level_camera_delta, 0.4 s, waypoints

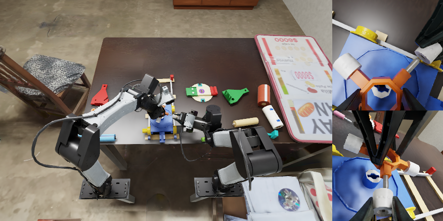R 60 730 398, -87 25 42, 25 -51 82, 19. L -13 717 422, 44 87 22, 46 -1 -89, 39. Camera 843, 1 86 51, 100 -2 0

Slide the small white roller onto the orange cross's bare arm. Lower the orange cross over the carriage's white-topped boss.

R499497502500500500481 L500500500500500500461
